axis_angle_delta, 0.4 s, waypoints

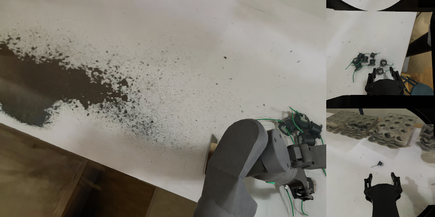R 465 -430 178, 73 33 -60, 39 -92 -3, 72. L 262 277 104, 16 -57 -81, -92 -38 9, 51. Camera 113 508 758, 29 11 -95, 30 -95 -1

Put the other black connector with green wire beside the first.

done
